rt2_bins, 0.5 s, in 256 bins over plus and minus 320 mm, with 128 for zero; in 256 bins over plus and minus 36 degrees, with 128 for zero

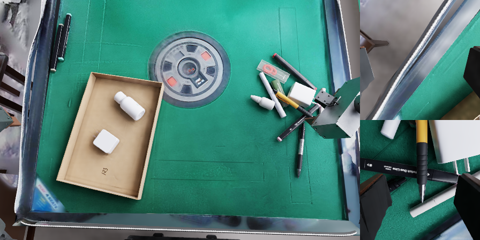R 531 -341 64, 14 17 -98, 77 -63 0, 52. L 460 451 92, 26 1 -96, 63 -76 17, 72. Camera 337 -16 758, 24 4 -97, 3 -100 -3

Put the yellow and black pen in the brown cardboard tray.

0 128 129 125 128 127 128 158 128 128 128 128 128 128 0
